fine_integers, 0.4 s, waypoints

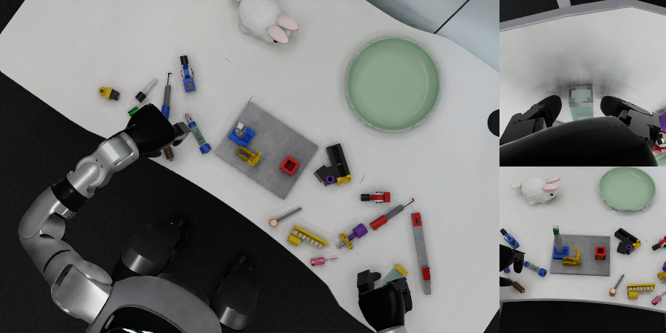R 255 -343 15, 48 -14 -87, 29 96 1, 45, tips -12 47 136, -13 100 133, -47 33 64. L 278 189 80, -9 -15 -98, 86 -51 0, 25, tips 5 65 124, 7 97 131, 44 39 55. Camera 242 -26 1392, 6 4 -100, 50 -87 0
25524,-34306,1531,3872,25943,-937,4468,-1174,4676,13569,-1316,10032,13321,-4673,3274,6420,27784,18922,8027,26468,15004,-2305,2515,526,6516,12390,747,9747,13080,4400,3856,5493

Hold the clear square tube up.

25460,-34236,1303,3808,26029,-1010,4690,-1164,4747,13562,-1301,9974,13313,-4672,3274,6415,27786,18925,8031,26466,15018,-2292,3046,513,6563,12379,741,9720,13071,4399,3857,5490
